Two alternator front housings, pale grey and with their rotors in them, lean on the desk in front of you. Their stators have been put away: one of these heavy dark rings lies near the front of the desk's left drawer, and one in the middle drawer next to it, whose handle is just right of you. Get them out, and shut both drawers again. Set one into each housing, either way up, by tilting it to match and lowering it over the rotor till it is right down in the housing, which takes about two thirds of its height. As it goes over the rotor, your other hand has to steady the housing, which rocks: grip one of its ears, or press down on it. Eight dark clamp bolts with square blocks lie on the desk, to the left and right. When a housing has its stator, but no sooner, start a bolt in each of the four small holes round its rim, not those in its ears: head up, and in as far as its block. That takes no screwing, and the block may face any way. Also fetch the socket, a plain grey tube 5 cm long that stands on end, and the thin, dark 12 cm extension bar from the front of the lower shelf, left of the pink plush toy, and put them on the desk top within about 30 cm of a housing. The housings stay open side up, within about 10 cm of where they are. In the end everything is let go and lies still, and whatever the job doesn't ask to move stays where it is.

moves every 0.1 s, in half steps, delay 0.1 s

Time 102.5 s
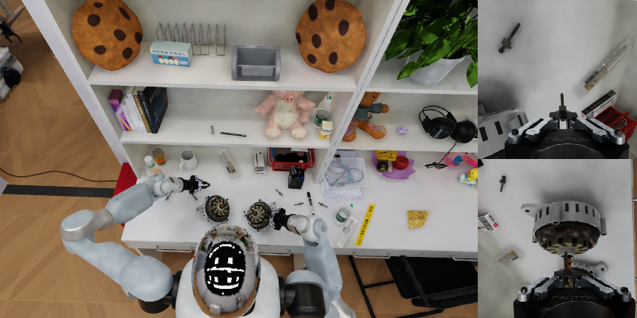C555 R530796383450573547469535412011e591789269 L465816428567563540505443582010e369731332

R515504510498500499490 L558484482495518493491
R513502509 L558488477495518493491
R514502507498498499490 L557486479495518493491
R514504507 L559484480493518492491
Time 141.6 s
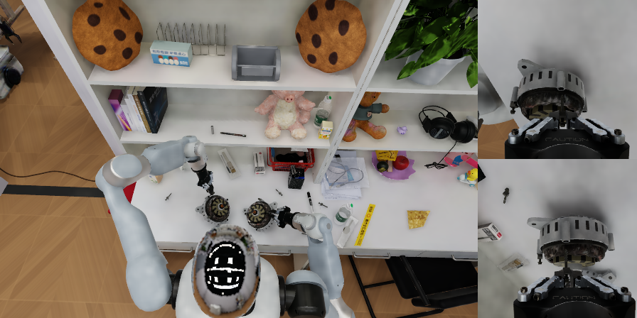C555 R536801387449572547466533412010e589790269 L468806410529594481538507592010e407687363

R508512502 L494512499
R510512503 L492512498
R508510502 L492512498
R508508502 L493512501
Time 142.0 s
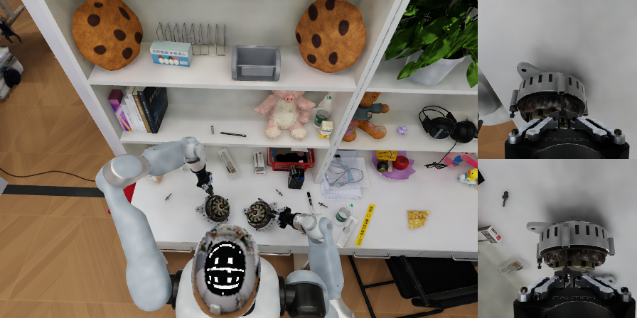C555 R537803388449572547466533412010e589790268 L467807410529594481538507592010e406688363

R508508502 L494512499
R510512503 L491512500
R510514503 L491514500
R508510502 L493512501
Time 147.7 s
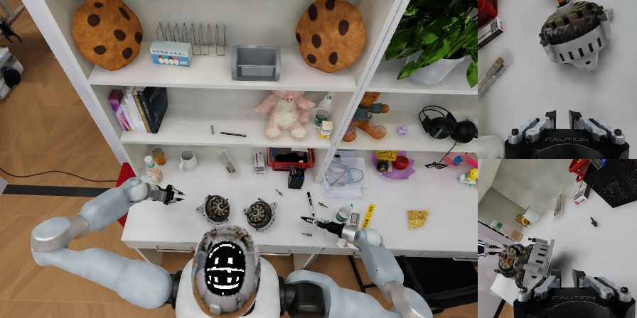C555 R577817382421537548557574537019e629744273 L438815410548583528487539409019e361712317

R532514485527478486500 L498502499449418468500
R530514484527478486500 L501500498450420466500
R529516481527478486500 L500498500451420469500e495522487
R530514479528478489500 L470508501483446476500e487522458
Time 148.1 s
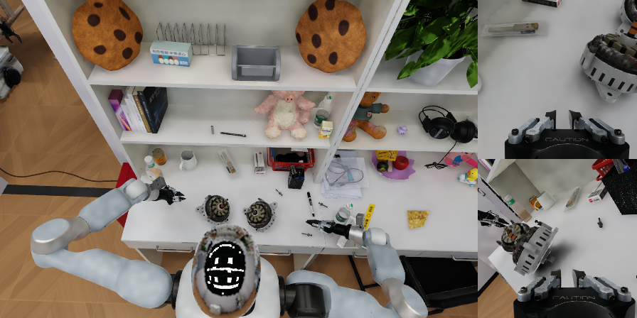C555 R584820378417536542555557561019e628747277 L437814412551581527550497414019e360714315

R532514480528478489500 L450516502515472483500
R531516482527480486500 L430530492520476486500
R531514482527480486500 L436528491520478486500
R528514478527478486500 L432528493520478486500
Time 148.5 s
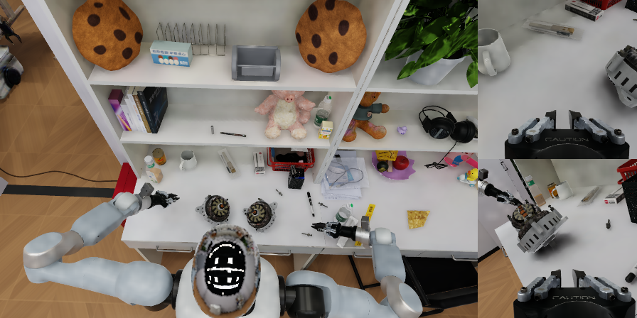C555 R590823373413536535548537580019e627751280 L427816413554570546569494428019e358717305

R530514479527478486500e501498525 L429530494520478486500
R530512479527476486500e503494526 L427532493520478486500
R531514477525478486500 L427532493520478487500
R519510489515488492500 L453524495510486494500
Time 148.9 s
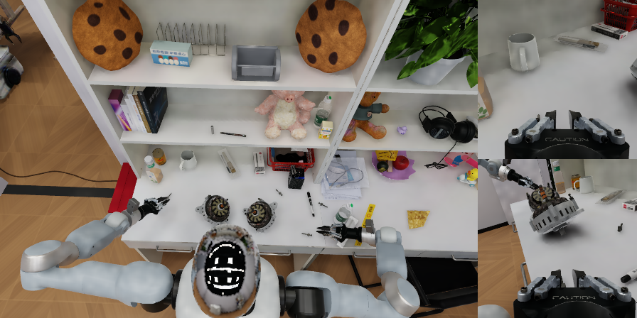C555 R597826369412538528535515592019e627751284 L413820412553554565579497439019e357718301

R516516486512488493500e512470530 L470528498507490495500
R514520485515484492500 L474522507512490493500
R517526479512486490500 L468536498509490495500
R512518486507492495500 L479522498504494495500
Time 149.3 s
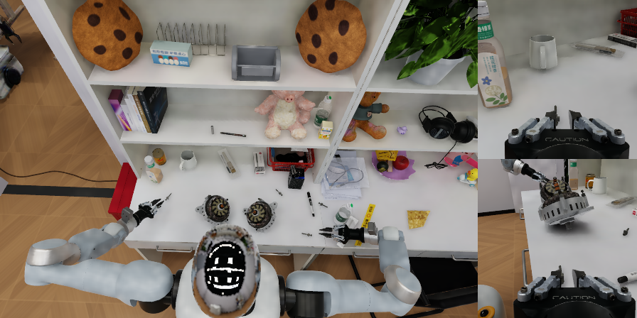C555 R600829368411539524527501596019e629746290 L405825412550546574584497445019e358720304

R502518492 L495520502e502520505
R498520495 L501520507e502520505
R493520496501498498500 L505518509
R494518499 L505512509
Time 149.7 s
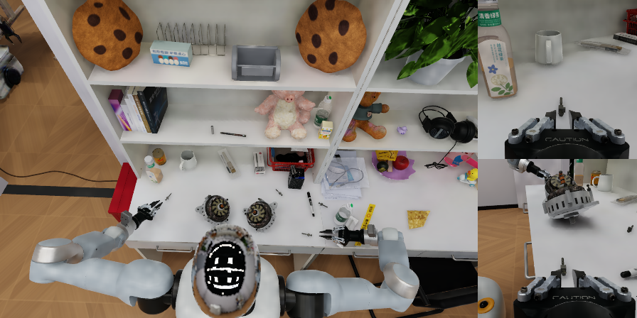C555 R600833367411540523524499597019e629746293 L403829413549544575585497447019e359723306

R496516498 L504514506
R495516497 L504514506502498501500
R495516497 L502514505
R496514498 L504512502
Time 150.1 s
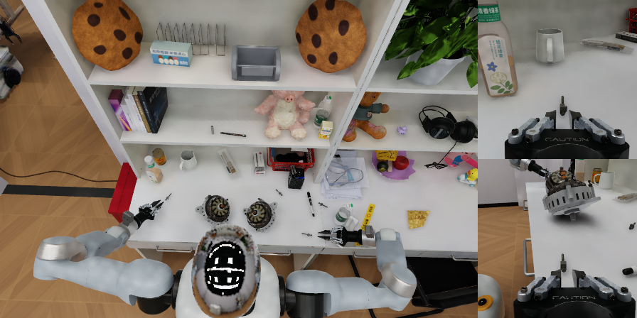C555 R599836367412541523524498597019e628747293 L404831414548544576585497447019e359725309

R499508497 L501506503
R500502496
R500502496
R500502496
R500502496
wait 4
R496502500500498500507 L503504504500500500507
R490504502500498500507 L507506508500502500507
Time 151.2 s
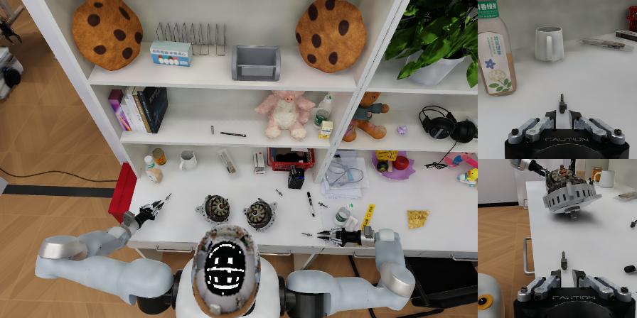C555 R599837367412541522524498597020e628748294 L404833414548544576585497447020e360726310

R487504505500500500505 L507504508500502500505
R487504505 L505504509
R486504502 L505504512
R487504503 L508504511
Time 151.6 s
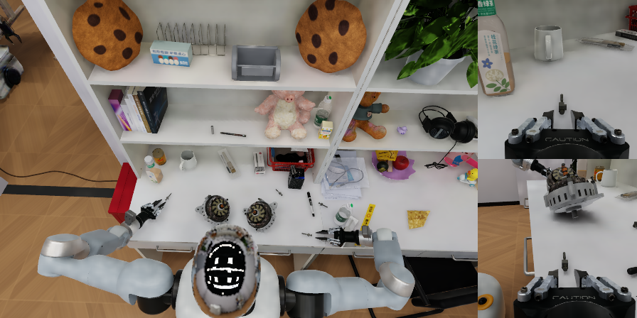C555 R597838367412541522523498597025e628748294 L405834416549544575585497447025e360727312

R487504503 L505504512
R487504503 L505504512500502500500e502516496
R487504503 L505504512e501516494
R486504502 L505502513
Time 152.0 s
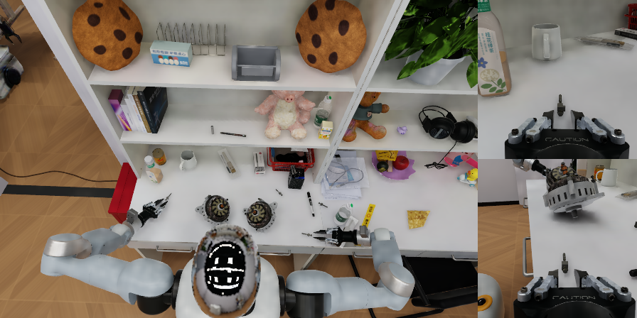C555 R595839368412541522523498597025e628748294 L407835418549544575584497446025e361729313

R485506504 L509504513
R486506502 L508504511
R486504502 L505504509
R485506504 L502504510500502500500
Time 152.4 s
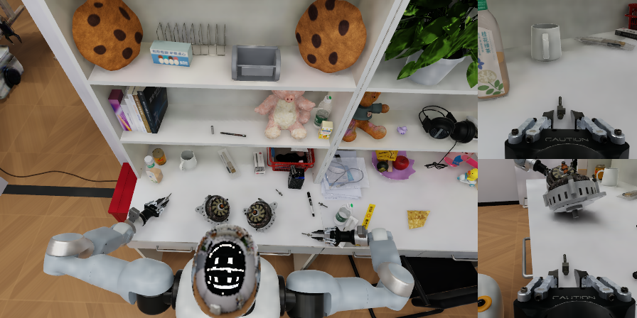C555 R593840368412541522523498597025e627749294 L408836420550544575584497446025e362731314

R487504503e496512494 L503502508
R487504503e495512493 L501502507
R488502507 L504504506e501512494
R490504506 L505506507e501514494
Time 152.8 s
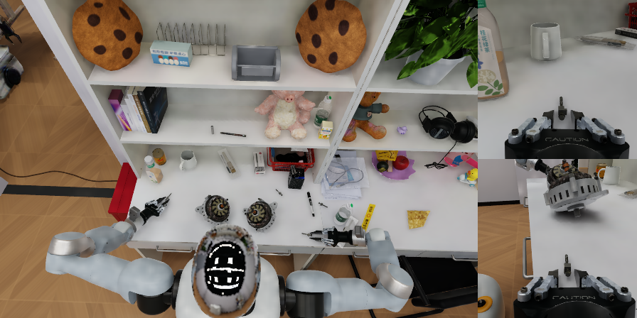C555 R591841368412541522523498597025e627750293 L409837421550544574584497445025e362732315

R490504506 L504506506
R493504505 L502510501
R494506504 L502514496
R500500500 L500500500500500500500
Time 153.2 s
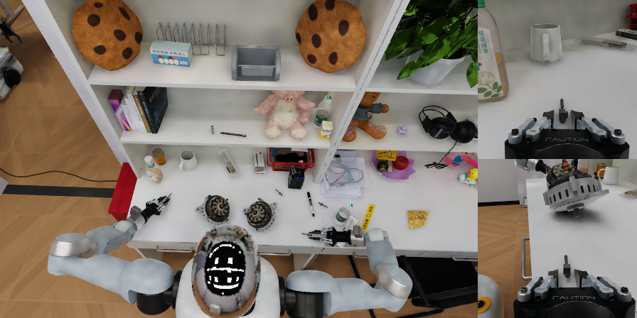C555 R590842369412541522523498597025e627751293 L409837423550543575584497445025e363734314

R500500500 L500500500
hold
hold
R499504502 L499502497500500500474
R497506501 L499502497500500500474
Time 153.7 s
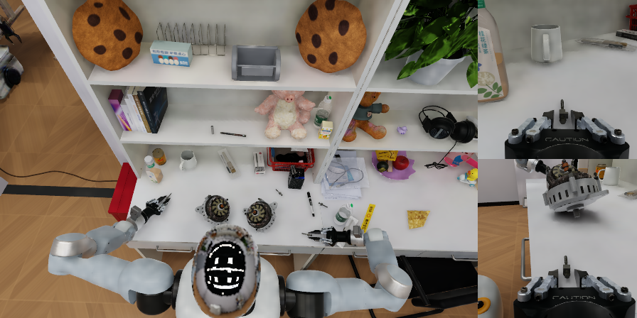C555 R590842369411541522523498597025e627751293 L409837423550543575584497445021e363735314

R497510501 L500500500500500500485
R500500500 L500500500500500500489
R500500500 L500500500500500500489
L500500500500500500489
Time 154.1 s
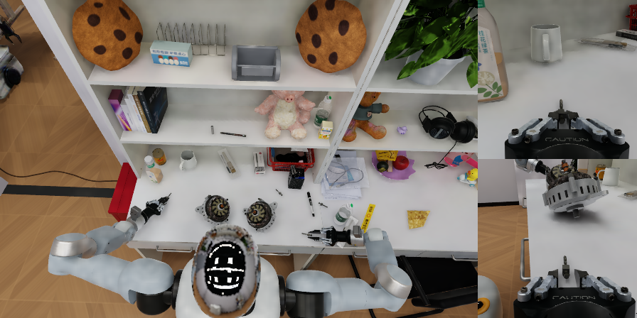C555 R589842369411541522523498597026e626751293 L409837423550543575584497445012e363735314

hold
hold
R500500500500500500474
R500500500500500500474
R499500502502500501484
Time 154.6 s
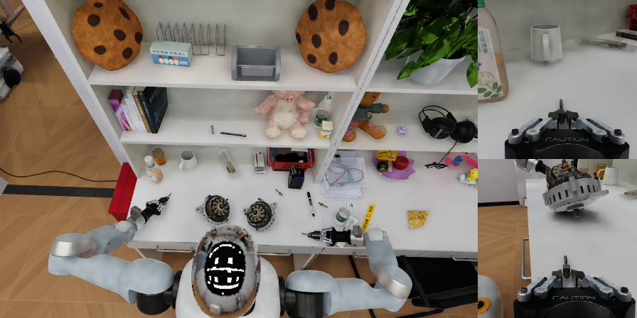C555 R589842369411541522523498597013e626751293 L409837423550543575584497445012e363735314

R499500502502500501491
R500500500500500500491
R500500500500500500491
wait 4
L500470500
L500440500
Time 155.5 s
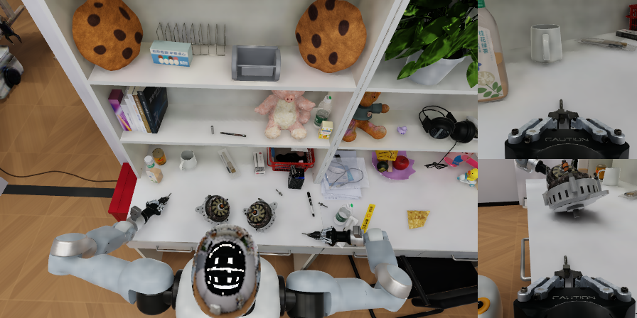C555 R589842369411541522523498597010e626751293 L409837423550543575584497445012e362734314

L514422503508506506490
L535424502512512512490
L533446501509510509490
L536448500513512511490
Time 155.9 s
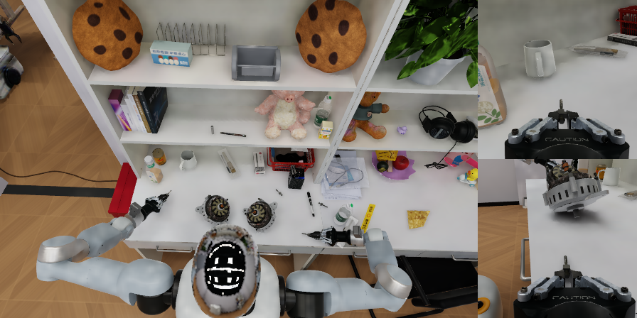C555 R589842369411541522523498597010e626751293 L412825422551544574581505441012e359727308

L543448494514516518490
L551440496515518519490
L552436499517520520490
R500470500 L553440497517520520490
